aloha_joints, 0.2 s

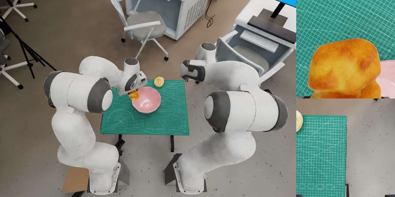R joints 31 -6 -36 -141 -5 137 43, 467 -292 253, 0 1 -100, 0 -100 -1, 78. L joints -7 11 -12 -140 7 146 -10, 445 96 151, -6 5 -100, 50 -86 -8, 51. Camera -154 2 1137, 49 -1 -87, 0 -100 1
[-0.128, 0.187, -0.208, -2.445, 0.130, 2.545, -0.183, 0.65, 0.545, -0.098, -0.636, -2.467, -0.080, 2.391, 0.758, 1.00]

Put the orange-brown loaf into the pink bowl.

[-0.187, 0.182, -0.229, -2.459, 0.195, 2.543, -0.240, 0.60, 0.545, -0.098, -0.635, -2.467, -0.080, 2.391, 0.758, 1.00]
